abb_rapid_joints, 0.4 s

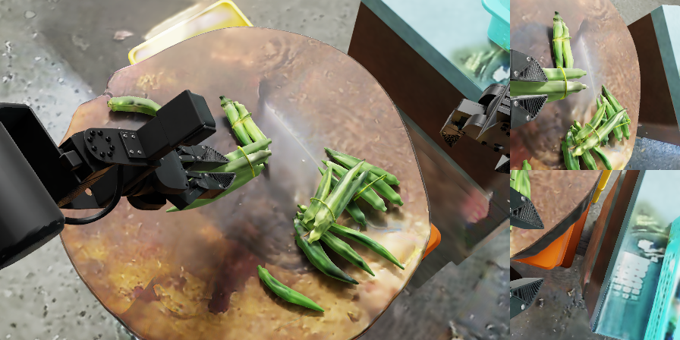R joints -91 -78 107 -125 -155 -8 -75, 401 -348 272, 18 -18 -97, -70 -71 0, 60. L joints -69 42 -81 -110 49 47 -19, 456 -11 247, 19 -61 -77, -98 -20 -9, 18. Camera 148 11 957, 39 -9 -92, -21 -98 0
T_ROB_R: MoveAbsJ [-91.1,-77.9,106.7,-124.6,-155.0,-7.9,-74.5], vmax, fine, tool0;
T_ROB_R: g_MoveTo 60.1;
T_ROB_L: MoveAbsJ [-68.9,42.5,-81.2,-109.6,49.3,46.7,-18.9], vmax, fine, tool0;
T_ROB_L: g_MoveTo 17.5;

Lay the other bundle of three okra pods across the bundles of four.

T_ROB_R: g_MoveTo 60.8;
T_ROB_L: MoveAbsJ [-62.6,35.7,-75.0,-115.1,60.1,57.4,2.8], vmax, fine, tool0;
T_ROB_L: g_MoveTo 10.9;
